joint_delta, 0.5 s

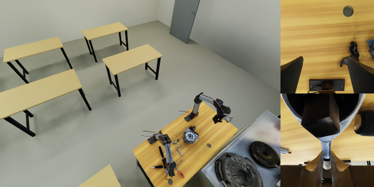R joints -15 118 82 -72 0 0, 258 -380 36, -30 9 -95, -27 -96 -1, 12. L joints 4 80 103 -79 3 2, 284 321 309, 57 -1 -82, 1 -100 2, 78. Camera 456 -805 1641, -56 33 -76, 50 86 0

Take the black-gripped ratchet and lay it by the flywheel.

R518355568461465621488 L316409373657363296485
